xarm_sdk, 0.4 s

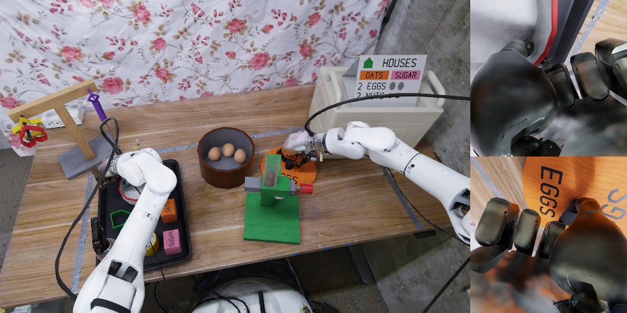R 626 -192 34, 0 0 -100, -85 -53 0, 24, tips 2 -155 238, 2 -189 240, 9 -149 145, 31 -153 139, 49 -153 126. L 633 376 50, -1 0 -100, 41 91 0, 2, tips -27 165 219, -28 177 218, -17 158 128, 3 162 122, 21 171 111. Camera 48 100 885, 60 -10 -80, -16 -99 0
right.set_servo_cartesian([625.9, -191.8, 34.3, 179.8, -0.1, -57.9])
right.set_gripper_position(213)
right.move_thumb(1.8, -154.6, 237.8)
right.move_index(2.2, -189.4, 239.7)
right.move_middle(9.1, -149.2, 144.8)
right.move_ring(30.7, -152.5, 138.6)
right.move_little(49.4, -152.6, 126.0)
left.set_servo_cartesian([632.9, 375.6, 49.8, -180.0, -0.5, 155.5])
left.set_gripper_position(17)
left.move_thumb(-27.4, 164.7, 219.4)
left.move_index(-27.7, 176.9, 217.7)
left.move_middle(-16.9, 158.5, 127.7)
left.move_ring(3.2, 161.9, 121.8)
left.move_little(20.6, 170.8, 110.8)

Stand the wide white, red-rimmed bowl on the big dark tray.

right.set_servo_cartesian([625.8, -191.8, 34.2, 179.8, -0.1, -57.9])
right.set_gripper_position(0)
right.move_thumb(1.6, -153.8, 238.1)
right.move_index(2.2, -189.1, 239.5)
left.set_servo_cartesian([645.5, 355.6, 23.4, -179.6, -0.1, 156.8])
left.set_gripper_position(0)
